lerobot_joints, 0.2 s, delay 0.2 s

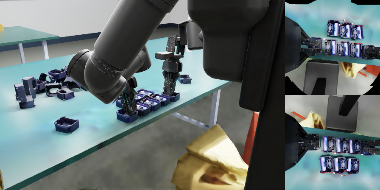R joints -21 -53 42 -106 23 29 76, 392 -248 31, -2 18 -98, 99 12 0, 1. L joints -35 18 -67 -103 -40 74 -77, 375 1 31, 3 -22 -97, -99 -12 -1, 12. Camera -305 604 481, 66 -65 -38, -70 -71 0
{"right_j1.pos": -20.9, "right_j2.pos": -52.6, "right_j3.pos": 41.6, "right_j4.pos": -106.1, "right_j5.pos": 23.0, "right_j6.pos": 28.9, "right_j7.pos": 75.6, "right_grip.pos": 1, "left_j1.pos": -34.9, "left_j2.pos": 18.0, "left_j3.pos": -67.3, "left_j4.pos": -103.0, "left_j5.pos": -40.0, "left_j6.pos": 74.2, "left_j7.pos": -76.8, "left_grip.pos": 11}

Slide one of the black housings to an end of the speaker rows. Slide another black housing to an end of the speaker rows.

{"right_j1.pos": -21.0, "right_j2.pos": -52.2, "right_j3.pos": 41.7, "right_j4.pos": -106.0, "right_j5.pos": 23.0, "right_j6.pos": 29.1, "right_j7.pos": 75.8, "right_grip.pos": 2, "left_j1.pos": -34.7, "left_j2.pos": 17.5, "left_j3.pos": -67.1, "left_j4.pos": -102.8, "left_j5.pos": -40.0, "left_j6.pos": 74.8, "left_j7.pos": -76.8, "left_grip.pos": 10}
